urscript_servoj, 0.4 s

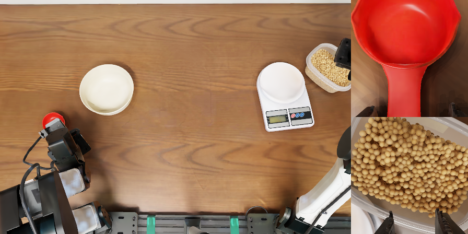R joints -23 119 105 -57 -1 0, 446 -433 147, 30 -12 -95, -37 -93 0, 23. L joints 22 84 8 32 -11 -10, 248 386 18, 58 44 -69, 60 -80 0, 43. Camera 27 36 894, 32 1 -95, 1 -100 -1
servoj([-0.4016, 2.0736, 1.8273, -0.9882, -0.0204, -0.0062]) # right
rq_move(189) # right
servoj([0.3775, 1.4639, 0.1358, 0.5518, -0.1898, -0.1778]) # left
rq_move(133) # left

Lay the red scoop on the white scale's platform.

rq_move(186) # right
servoj([0.3821, 1.4740, 0.1388, 0.5668, -0.1836, -0.1754]) # left
rq_move(194) # left
